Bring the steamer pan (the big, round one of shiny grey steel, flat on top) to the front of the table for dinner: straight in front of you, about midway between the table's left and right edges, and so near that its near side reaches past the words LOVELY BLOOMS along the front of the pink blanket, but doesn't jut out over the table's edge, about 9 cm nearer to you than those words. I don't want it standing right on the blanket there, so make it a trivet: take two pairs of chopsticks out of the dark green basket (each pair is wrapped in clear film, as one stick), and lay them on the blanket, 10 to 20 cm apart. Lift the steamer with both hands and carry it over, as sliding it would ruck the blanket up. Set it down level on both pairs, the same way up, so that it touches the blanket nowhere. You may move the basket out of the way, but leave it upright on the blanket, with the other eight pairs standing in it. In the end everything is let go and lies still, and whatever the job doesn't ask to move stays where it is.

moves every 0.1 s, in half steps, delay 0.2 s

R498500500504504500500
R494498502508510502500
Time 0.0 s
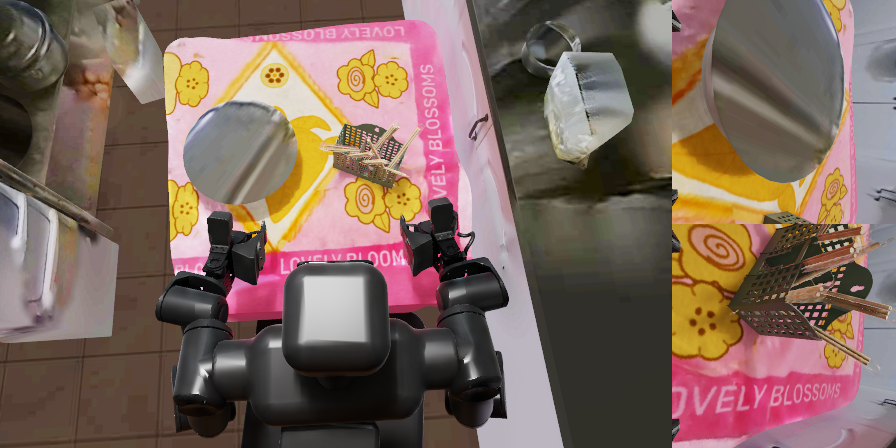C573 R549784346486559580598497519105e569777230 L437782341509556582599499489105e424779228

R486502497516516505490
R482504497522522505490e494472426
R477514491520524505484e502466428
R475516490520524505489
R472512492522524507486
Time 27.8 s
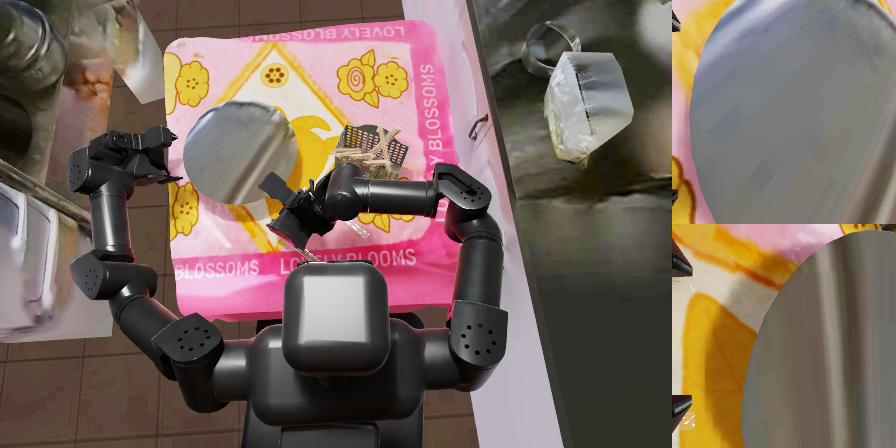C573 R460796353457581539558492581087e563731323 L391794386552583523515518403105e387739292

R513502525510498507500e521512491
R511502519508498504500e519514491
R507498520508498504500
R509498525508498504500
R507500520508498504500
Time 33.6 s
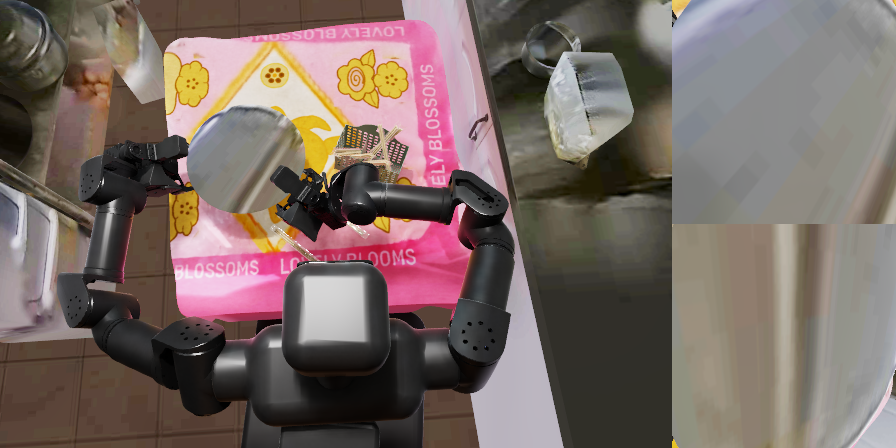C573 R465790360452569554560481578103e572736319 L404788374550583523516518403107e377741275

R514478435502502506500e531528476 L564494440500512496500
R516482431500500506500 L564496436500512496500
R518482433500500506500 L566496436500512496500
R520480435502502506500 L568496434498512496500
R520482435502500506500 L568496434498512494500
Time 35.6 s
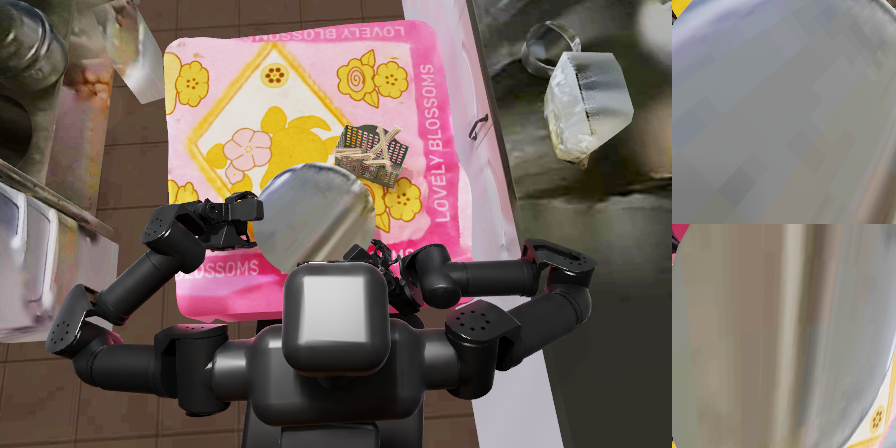C573 R506793317457569559567481571105e612738286 L449792340552584518505518402107e372741260

R486502501502498506500 L527510484500508496500
R488506501 L525516481498508496500
R486500503 L525510481498508494500
R486498505 L525508483498508494500
R486498505502498506500 L525508483498508494500
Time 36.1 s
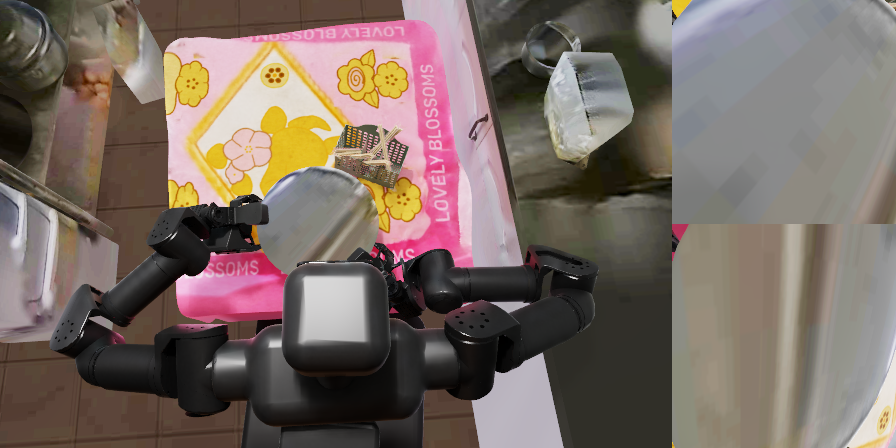C573 R507796316457569558568482571105e614738284 L449795339552584518504519402107e373743260

R484498503502498506500 L523508483498506494500
R486498503 L523510481496506496500
R484496503 L523508481496508496500e508516496
R484490503 L523504483496506496500
R484488501 L523502481496506494500
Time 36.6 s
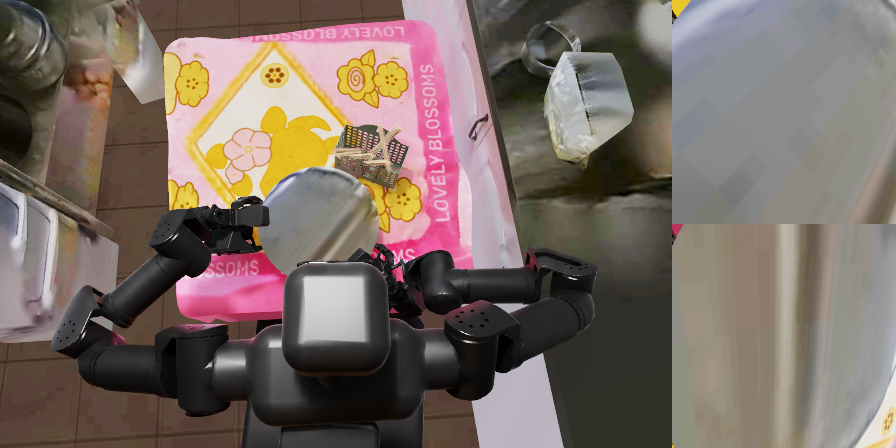C573 R507799317457569558568482571105e613739283 L450797339552584518504519402108e374744260

R484488501 L521500481496506494500
R484488503 L521500481496506496500
R484488503 L521500481496506496500
R484488503 L521500481496506496500
R484488501 L521500481496506496500
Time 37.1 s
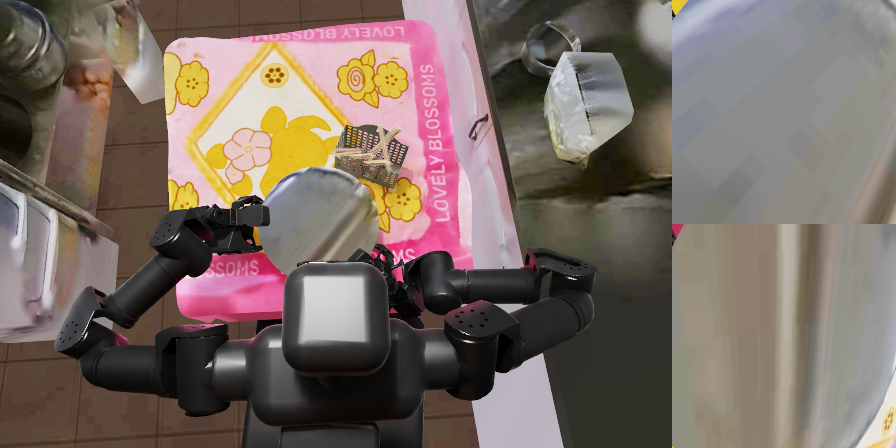C573 R507799317457569558568482571105e614739283 L450797339552583518504519402108e374745260

R484488501 L521500481496506496500
R492488502 L515500485496506496500
R498488502 L511500489496508496500
R516486499 L496498500496508494500
R532486496502502502500 L479498513498506496500
R539480478500514500500 L465484518500510494500
R536478464498520500500 L463474518503516490500
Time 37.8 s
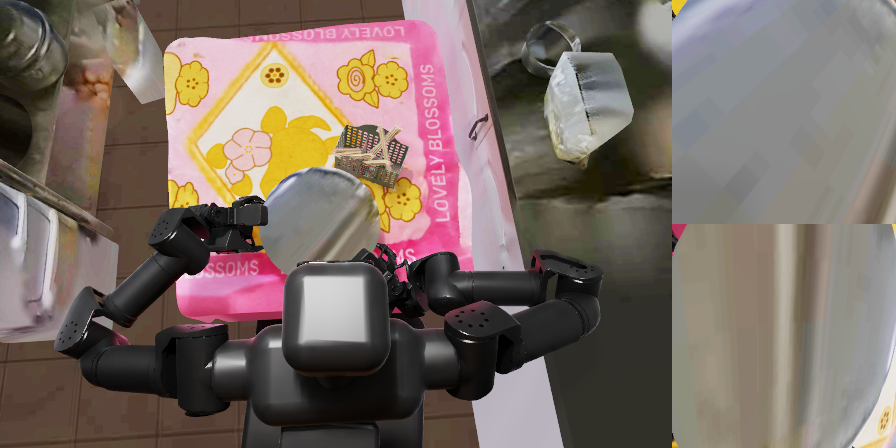C573 R510797317455567559568482571105e616736280 L449797340555582515500518402106e374744260

R524478461498516500500 L465474518503514490500
R515490477498510500500 L477488511500506496500
R522480467496516500500 L471476510500512492500
R537468454498528500500 L465460512503524486500
R520478461496516502500 L465474518502512492500
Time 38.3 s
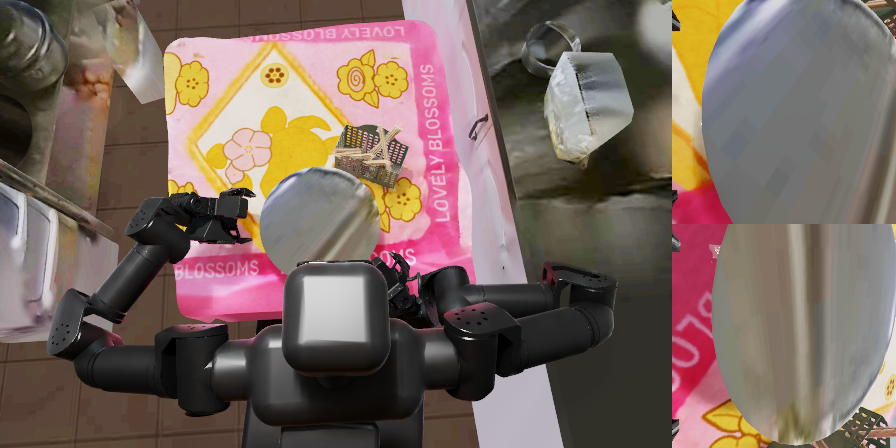C573 R518791310466568565578482559105e620733274 L444791342564577507488519402106e372741260

R503498478 L485494511
hold
hold
hold
hold
